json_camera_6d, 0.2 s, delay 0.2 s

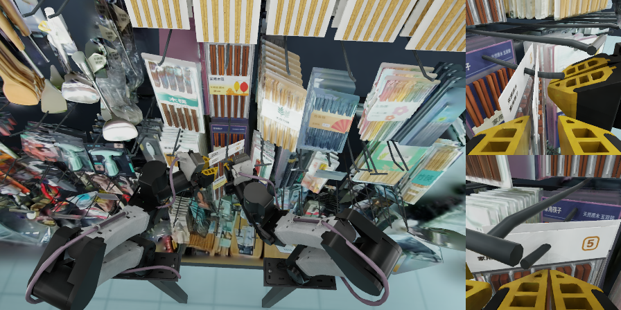R -7 23 850, -39 -74 55, 92 -33 21, 0. L -60 33 843, 84 -38 38, 53 73 -44, 21. Camera 1713, 2 -54 -84
{"right": {"position": [-0.007, 0.023, 0.850], "rotation": [-0.023, -0.592, -0.806, 0.921, -0.327, 0.214], "gripper": 0.000}, "left": {"position": [-0.060, 0.033, 0.843], "rotation": [0.109, -0.568, -0.816, 0.527, 0.729, -0.438], "gripper": 0.021}}

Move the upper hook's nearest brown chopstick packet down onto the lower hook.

{"right": {"position": [0.026, 0.064, 0.801], "rotation": [-0.029, -0.590, -0.807, 0.925, -0.321, 0.201], "gripper": 0.000}, "left": {"position": [-0.099, 0.036, 0.802], "rotation": [0.092, -0.573, -0.814, 0.576, 0.698, -0.426], "gripper": 0.021}}
